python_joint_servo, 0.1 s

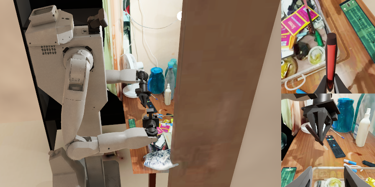R joints 13 -20 5 103 -13 4 76, 400 -85 158, 9 99 -8, 100 -8 5, 40. L joints -6 24 -14 -112 -25 -8 84, 389 76 122, -5 -72 -69, -88 36 -31, 9. Camera 144 -1528 1330, 11 82 -56, 99 -13 0
right.servo_j([0.226, -0.352, 0.080, 1.795, -0.226, 0.074, 1.329])
right.gripper.move(0.040)
left.servo_j([-0.107, 0.419, -0.242, -1.958, -0.440, -0.131, 1.471])
left.gripper.move(0.009)

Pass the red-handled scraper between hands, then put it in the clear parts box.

right.servo_j([0.222, -0.315, 0.082, 1.777, -0.273, 0.122, 1.342])
right.gripper.move(0.041)
left.servo_j([-0.080, 0.393, -0.268, -1.920, -0.319, -0.036, 1.434])
left.gripper.move(0.000)
